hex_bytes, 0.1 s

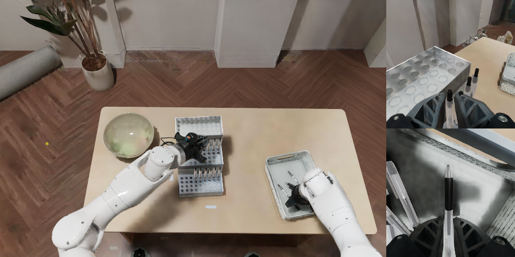R 414 1281 395, -7 99 10, -83 0 -55, 11. L 47 1059 557, 63 48 61, 69 2 -72, 9. Camera 1300, 0 87 50, 100 0 0

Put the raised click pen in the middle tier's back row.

7F38087A8800800800FFF7F780380B8017F17F9BD3
